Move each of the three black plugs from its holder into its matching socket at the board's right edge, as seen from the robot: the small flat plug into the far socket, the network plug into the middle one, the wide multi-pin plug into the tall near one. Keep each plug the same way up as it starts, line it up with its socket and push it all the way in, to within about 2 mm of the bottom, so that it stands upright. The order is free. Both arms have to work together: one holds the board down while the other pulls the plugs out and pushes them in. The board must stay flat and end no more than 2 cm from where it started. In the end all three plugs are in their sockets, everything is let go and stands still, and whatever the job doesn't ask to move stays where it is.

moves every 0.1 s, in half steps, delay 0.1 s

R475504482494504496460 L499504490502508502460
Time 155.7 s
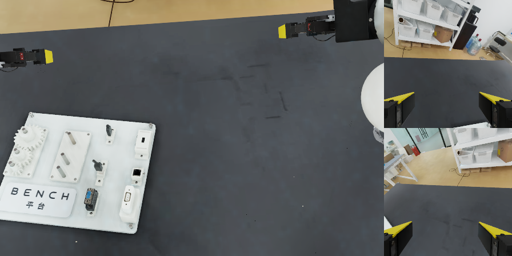C558 R548638394444564552582536545085e625546272 L420643382545565561589464474084e343565249

R450506467488506493460 L497508482506514504460
R450506467493500489461 L495506484502510500460
R450504467495500492481 L495508480502508500460
R448508464493504491492 L494508474504510502460
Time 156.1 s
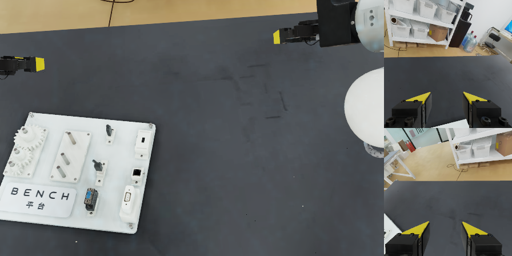C558 R541638389447569550585536540037e617541271 L420645379548565559588466465033e341567247

R435510455491504489500 L494512466504512502475
R450506467495502492500 L494510476502508500494
R452504467495502492500 L496510474502508500500
R448508462490506493500 L496512468504512502500
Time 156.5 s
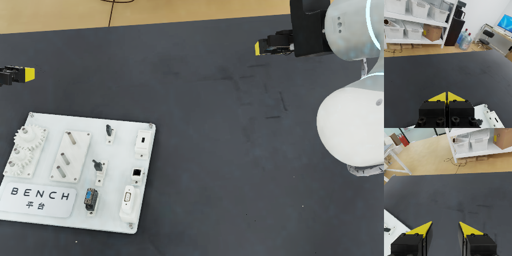C558 R531640383452574547587534534033e603535268 L419646374551564557585469458000e338569244

R433508453491502489500 L494514464502512502500
R450504467495500492500 L494510474502508502500
R452502469493502491500 L494510474504510502500
R448508464489506491500 L496512470504514502500
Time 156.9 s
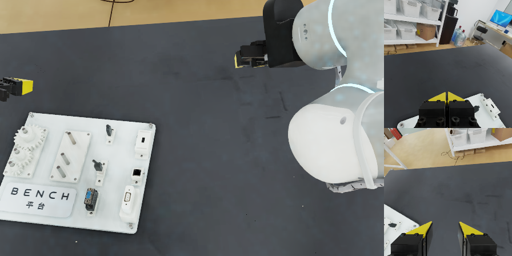C558 R521642375458580543591532528033e589530263 L418649368555563554582473449000e334570240

R433502459491504489500 L494516464502514502500
R450498471494502494500 L494510476502508502500
R452498471494502494500 L494510474504510502500
R446504464489506491500 L496512468506516502500
